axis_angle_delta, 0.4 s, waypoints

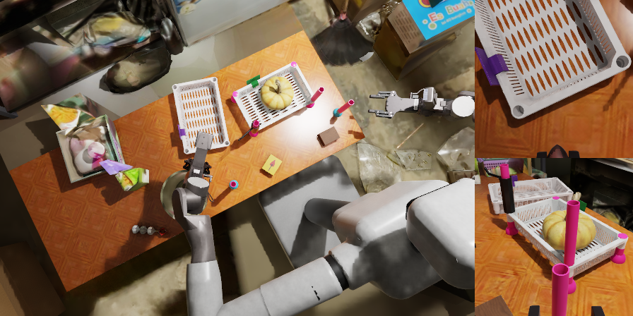R 323 -233 165, 55 79 -26, 82 -57 0, 43. L 422 388 157, 39 -17 -90, -63 -76 -14, 18. Camera 280 312 1258, 8 -4 -100, -46 -89 0

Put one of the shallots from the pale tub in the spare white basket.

right rotation: -0.89 0.15 -0.42 0.1; gripper: 4.4
left position: 14.0 -4.5 -5.6; rotation: -0.90 -0.36 0.25 2.6; gripper: 0.0
